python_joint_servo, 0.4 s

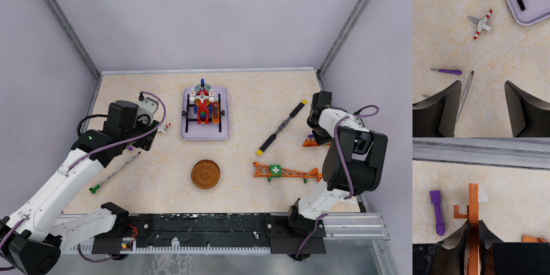R joints -14 98 61 -37 41 66, 308 -471 64, 4 -69 -73, -100 -7 1, 11. L joints -26 61 57 -41 -12 8, 273 216 198, 71 -13 -70, -39 -89 -22, 59. Camera -114 -18 855, 49 2 -87, 0 -100 -2
right.servo_j([-0.250, 1.711, 1.071, -0.639, 0.712, 1.149])
right.gripper.move(0.011)
left.servo_j([-0.458, 1.056, 0.995, -0.719, -0.203, 0.137])
left.gripper.move(0.059)

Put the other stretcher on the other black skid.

right.servo_j([-0.138, 1.578, 1.091, -0.779, 0.595, 1.184])
right.gripper.move(0.000)
left.servo_j([-0.685, 1.102, 1.041, -0.753, -0.336, 0.345])
